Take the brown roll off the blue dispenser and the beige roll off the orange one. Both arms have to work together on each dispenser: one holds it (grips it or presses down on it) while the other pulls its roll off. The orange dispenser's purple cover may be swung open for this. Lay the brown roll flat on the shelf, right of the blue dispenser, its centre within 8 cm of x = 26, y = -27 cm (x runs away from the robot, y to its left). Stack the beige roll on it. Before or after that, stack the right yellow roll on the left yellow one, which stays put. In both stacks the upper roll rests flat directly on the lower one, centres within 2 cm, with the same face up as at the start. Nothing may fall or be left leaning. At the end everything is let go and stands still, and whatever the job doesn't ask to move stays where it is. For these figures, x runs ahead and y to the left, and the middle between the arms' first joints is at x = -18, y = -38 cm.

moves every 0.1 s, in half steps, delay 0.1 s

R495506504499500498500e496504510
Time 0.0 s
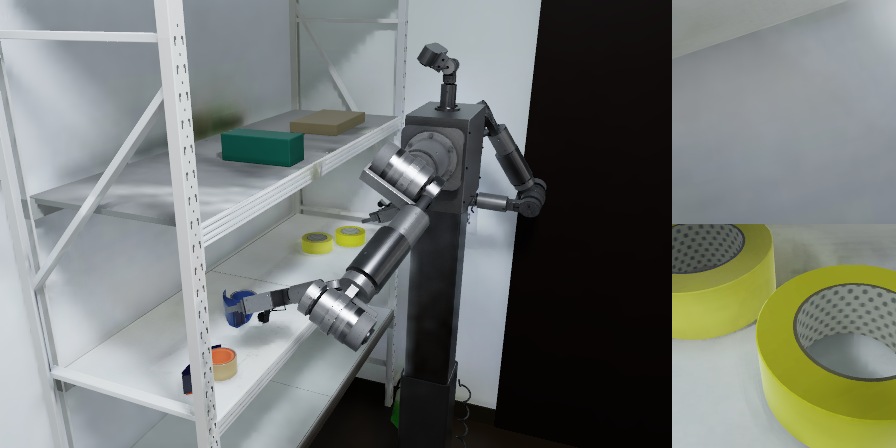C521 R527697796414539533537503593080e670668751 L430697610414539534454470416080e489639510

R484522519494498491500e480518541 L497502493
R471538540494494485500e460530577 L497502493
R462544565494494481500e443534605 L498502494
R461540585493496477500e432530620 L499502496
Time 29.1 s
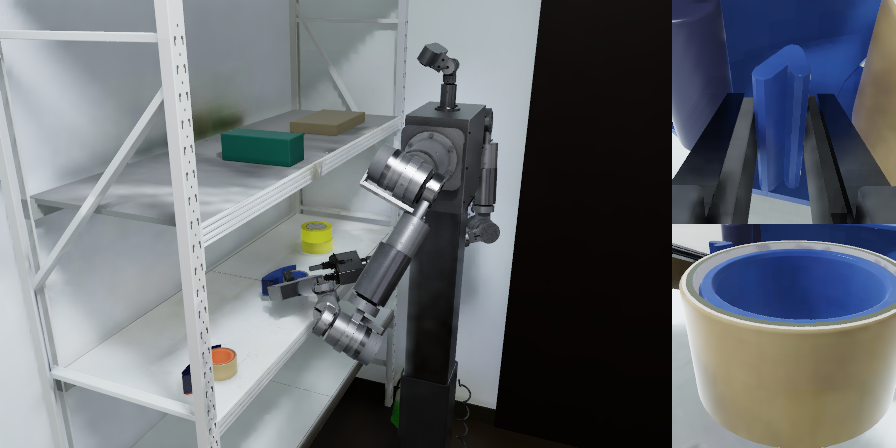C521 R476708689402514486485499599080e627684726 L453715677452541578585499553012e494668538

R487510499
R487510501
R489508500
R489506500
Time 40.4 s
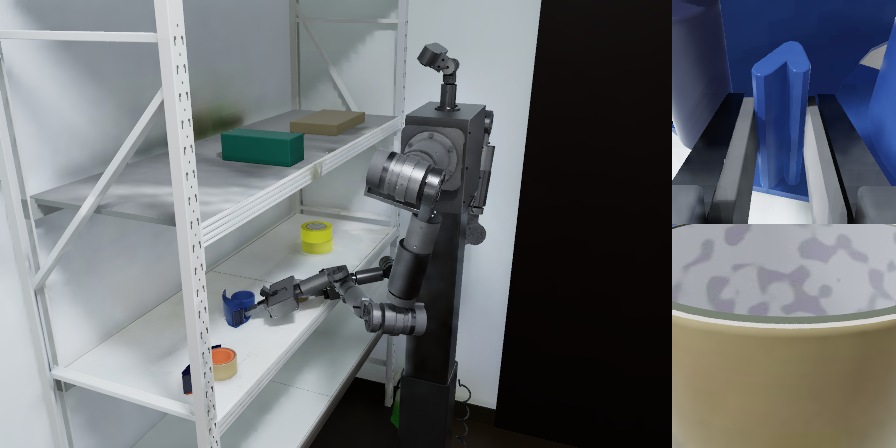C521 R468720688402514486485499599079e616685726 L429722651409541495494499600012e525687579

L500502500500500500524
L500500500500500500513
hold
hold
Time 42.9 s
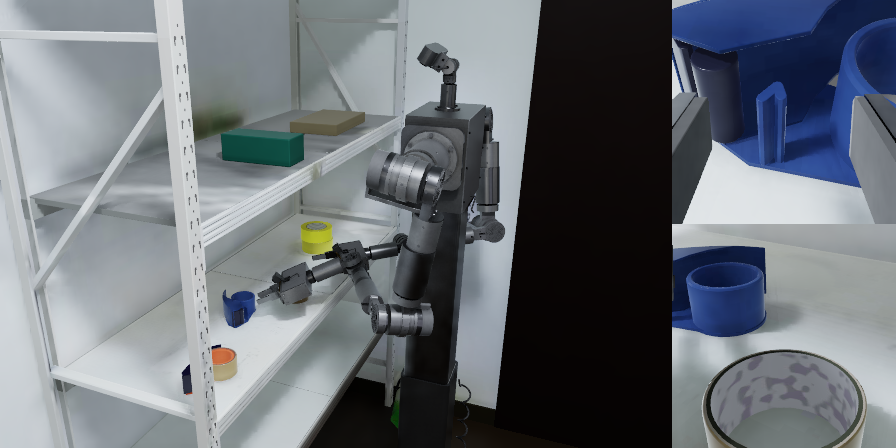C521 R480697690402514486486500599081e632683725 L439710652409541496495499600035e529687578

R509476501 L503484501
R506486500 L503492501
R502496499
hold
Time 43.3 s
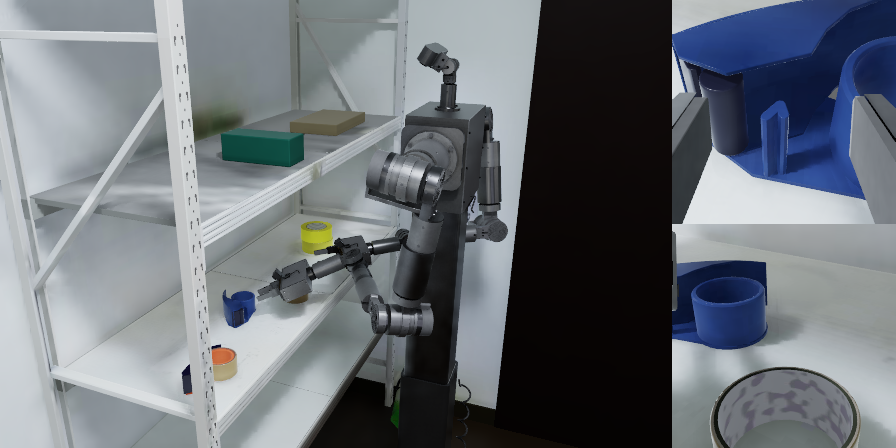C521 R481694690402514486486500599081e634682725 L439708652409540496495499600035e529687578

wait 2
L495508483500500496500e504500488
L486530434498498484500e512502454
L479546373497496471500e524500415
L476542328500498468500e535494383
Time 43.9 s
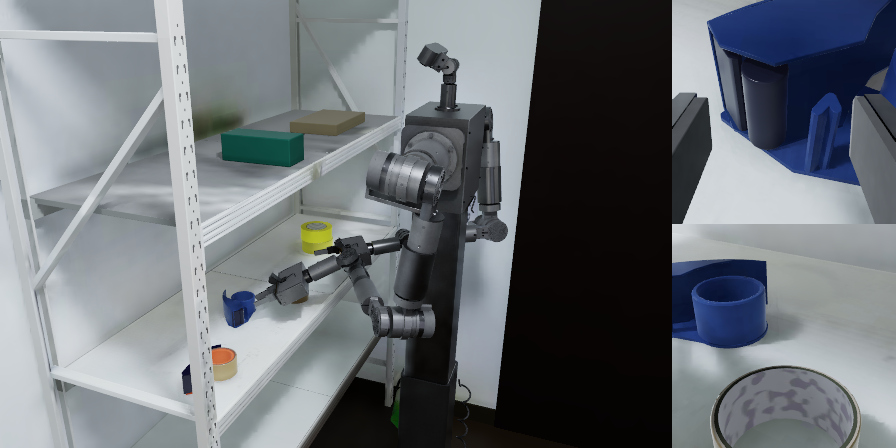C521 R481694690402514486486500599081e634682725 L436713639414551494494501600035e531687569

L474518308502502473500e542484362
L474484308501504482500e543474362
L477452330503506490500e539466377
L483438371501508497500e531466399
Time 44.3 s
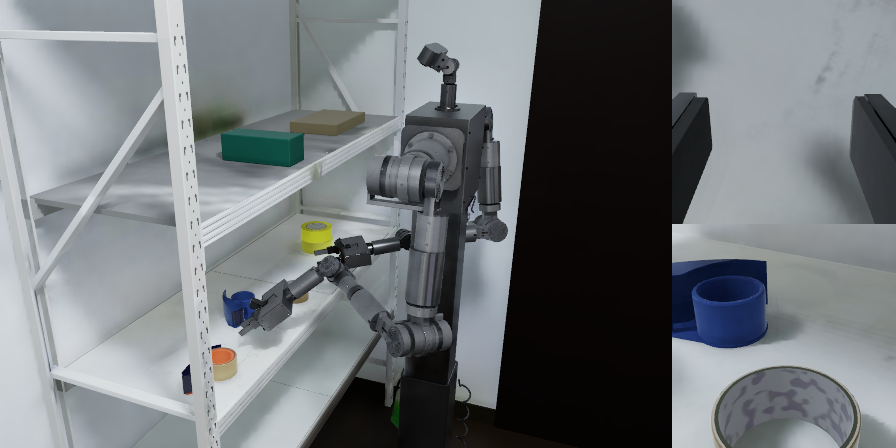C521 R481694690402514486486500599081e634682725 L431713607422563498498500600035e538684548

L489452420501506502500e519474436
L497480467e510488472
L501496491
hold
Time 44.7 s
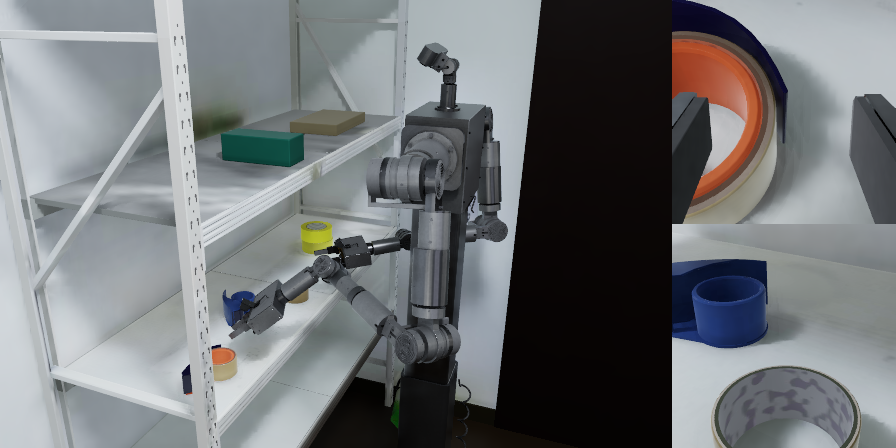C521 R481694690402514486486500599081e634682725 L429705592422563501501500600035e541679535

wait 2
L497510475500500496500e505494485
L488526421499502487500e511476452
L481524378498504486500e516462427
L483510393499502492500e516464438
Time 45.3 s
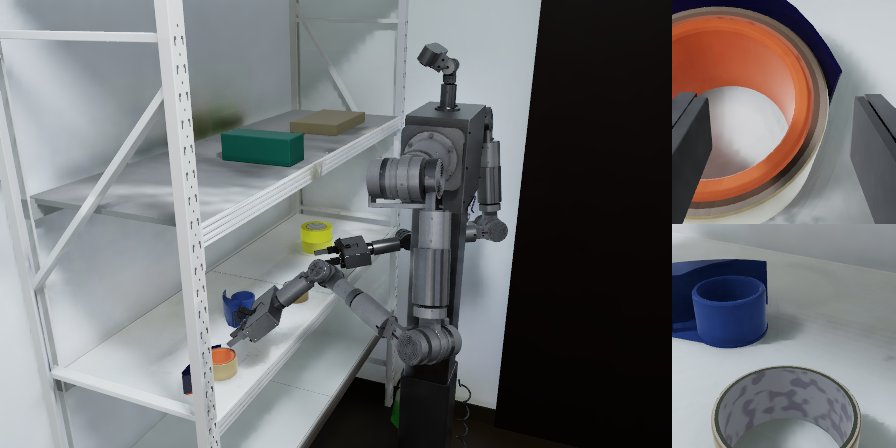C521 R481694690402514486486500599081e634682725 L427709581427568504504499600035e543677530

L493502445e508482471
L500500485
hold
hold
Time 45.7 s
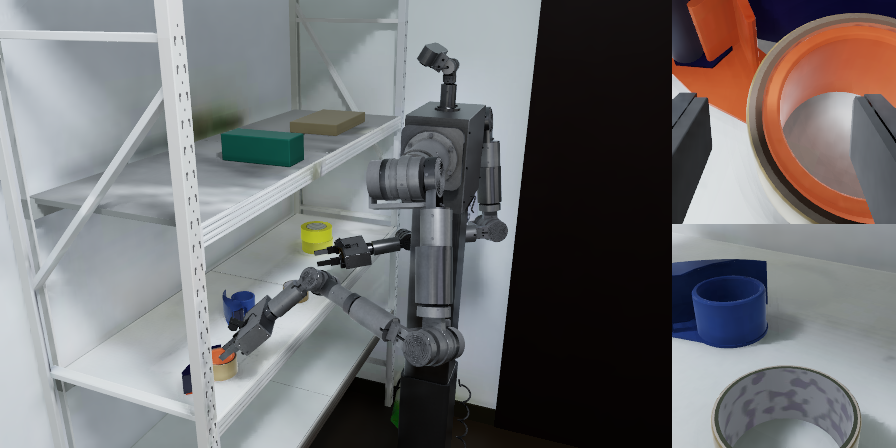C521 R481694690402514486486500599081e634682725 L426709573427569503504499600035e544674524

hold
L493510499500500500509
L487516494500500500509
L486516493
L487512494
L488512498
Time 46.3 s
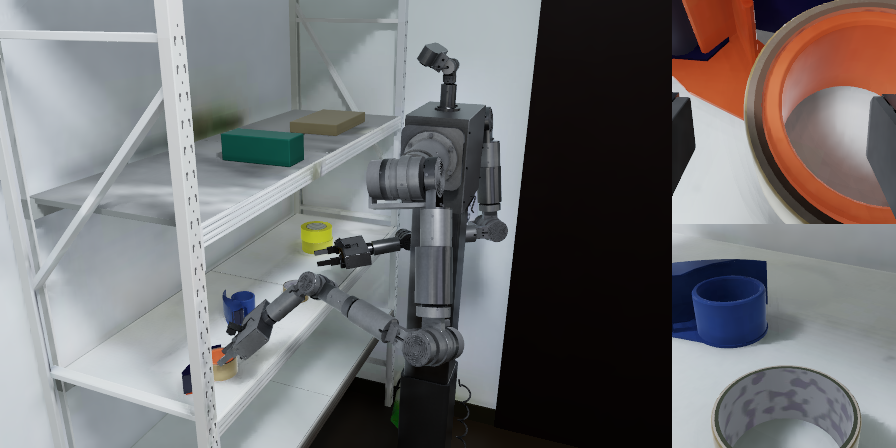C521 R481694690402514486486500599081e634682725 L424713573428569503504499600043e544674524

L491514499
L493512499
L493510499
L493510499
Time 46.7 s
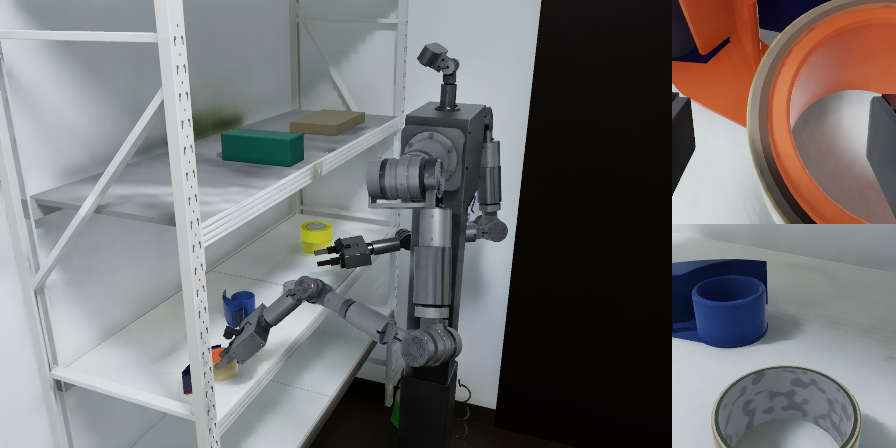C521 R481694690402514486486500599081e634682725 L423715572428569503504500600043e543674524

L495510498
L497506497
L496506500
L496506500
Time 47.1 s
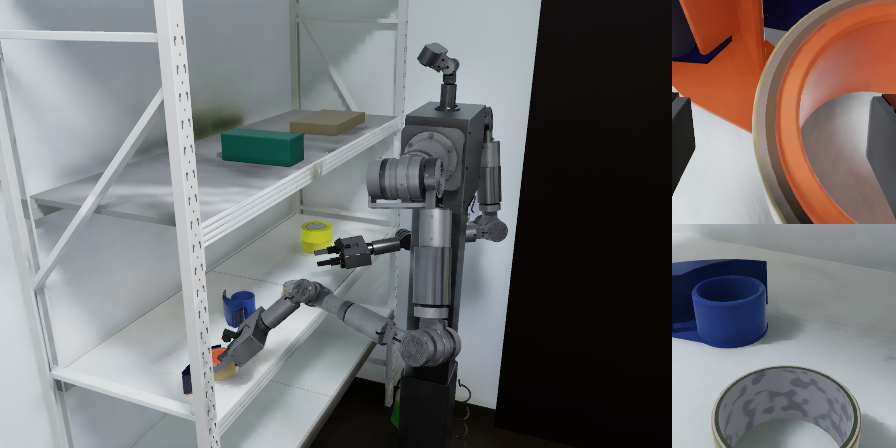C521 R481694690402514486486500599081e634682725 L422717572428569503504500600043e543674524

L497506499
L498506501
L498506501
L498506501
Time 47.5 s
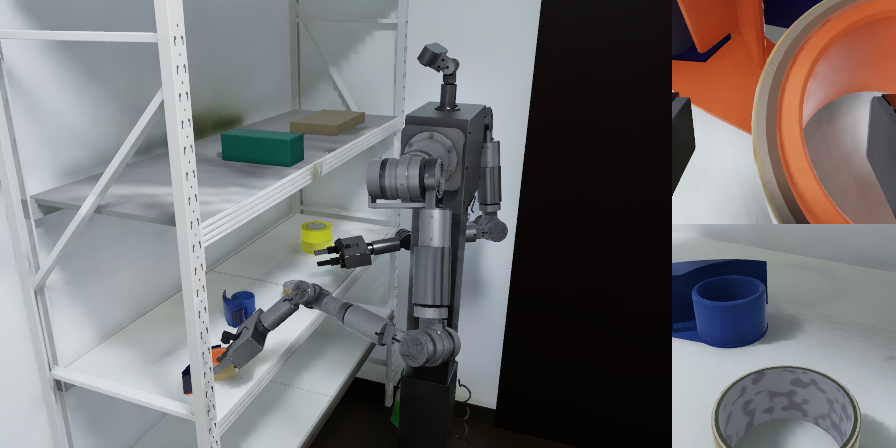C521 R481694690402514486486500599081e634682725 L421718572428569503504500600043e543674525

L497504499
L497504499
L498504501
L498504501
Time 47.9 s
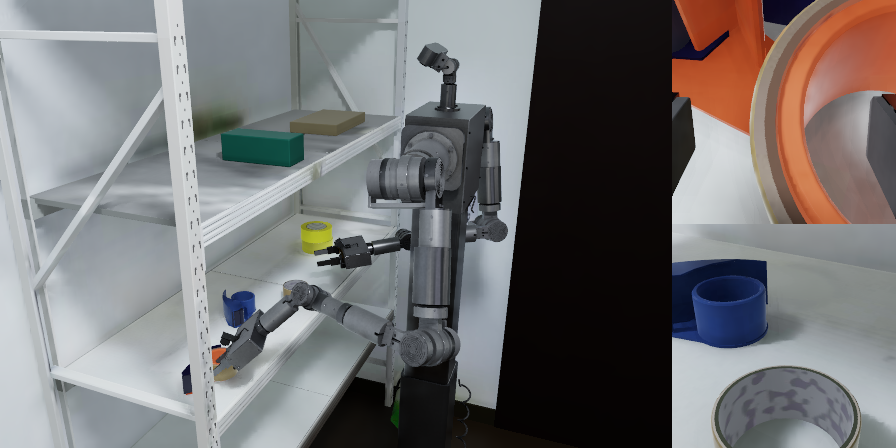C521 R481694690402514486486500599081e634682725 L421719572428569503504500600043e542674525

L498504501
L498504501
L497504499
L497504499
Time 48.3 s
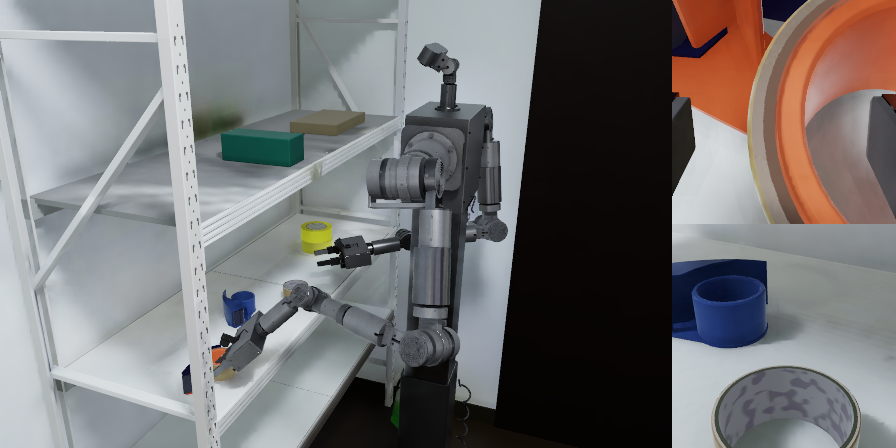C521 R481694690402514486486500599081e634682725 L421720572428569503504500600043e542675525

L498504501
L498504501
hold
hold
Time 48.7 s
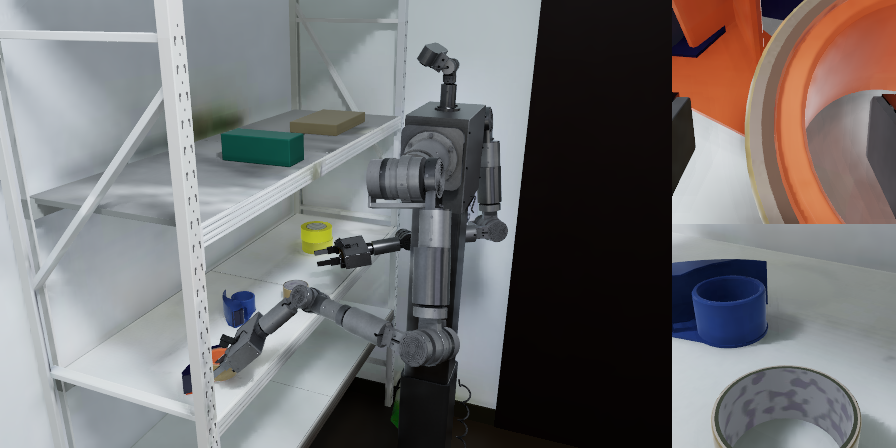C521 R481694690402514486486500599081e634682725 L420721572428569503504500600043e542675525

hold
hold
L500500500500500500460
L500500500500500500460
L500500500500500500476
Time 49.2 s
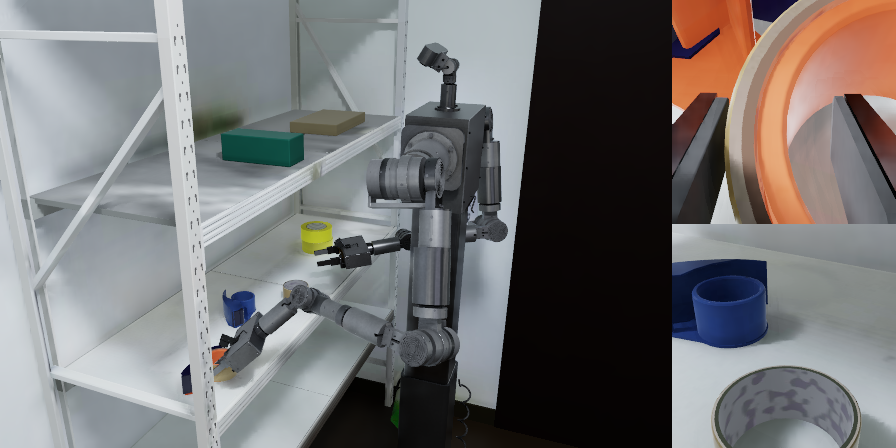C521 R481694690402514486486500599081e634682725 L420720572427569504504499600015e542675525

L500500500500500500486
L500500500500500500486
L500500500500500500486
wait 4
L503494503500492500490
L509488507500484500490
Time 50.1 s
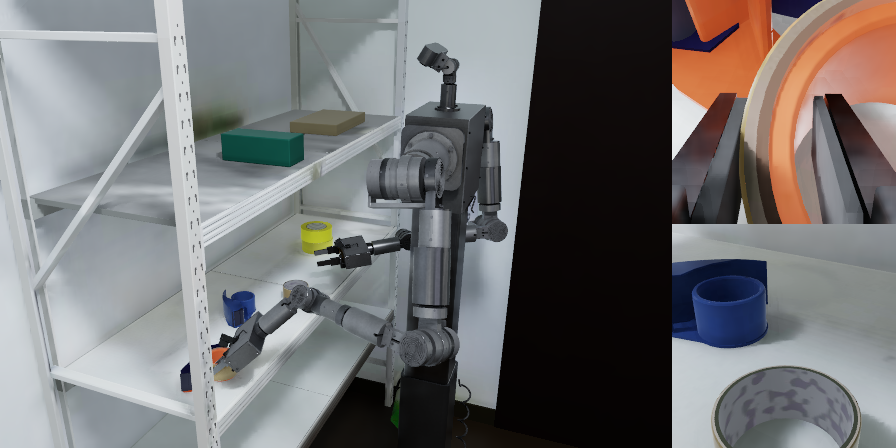C521 R481694690402514486486500599081e634682725 L420720571428569501501500600015e542676527

L510490513502484499490
L509496516502486499490
L507498512503486501490
L507500512503488501490
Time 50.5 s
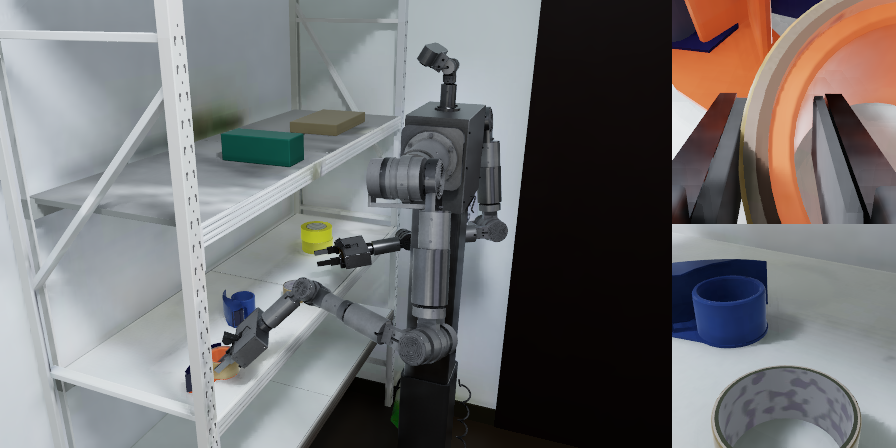C521 R481694690402514486486500599081e634682725 L422719573428569494491500600015e543679534

L506500509500494500490
L505500507500494500490
L505498507500492500490
L506500509502492499490
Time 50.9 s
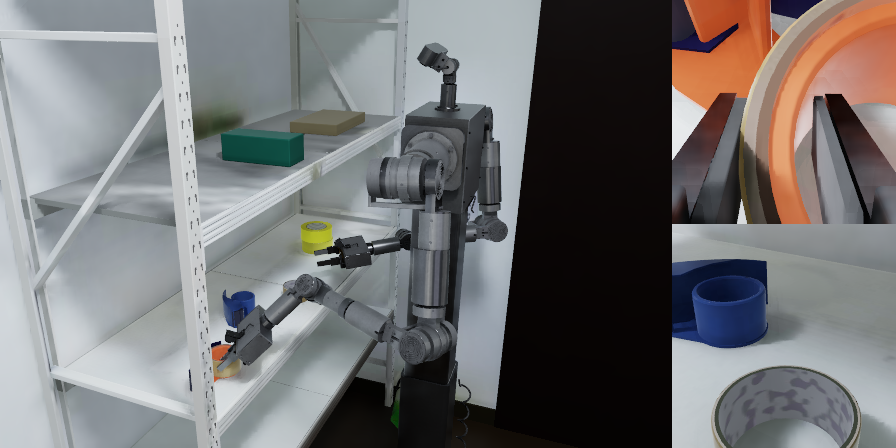C521 R481694690402514486486500599081e634682725 L423719574429569489484500599015e544682539

L503500507503492501490
L504500505501492502490
L505498507500494500490
L505500507502494499490
